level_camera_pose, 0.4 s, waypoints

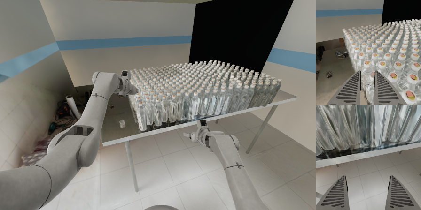R 242 648 624, -1 66 76, 100 0 2, 119. L -171 414 814, 10 55 83, 99 1 -12, 37. Base. Camera 675, 0 55 84, 100 1 0
R561662406499566576600500502119 L457603453510555583599501488037 B500500500

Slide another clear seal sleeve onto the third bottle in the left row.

L463603456511555583599500487036
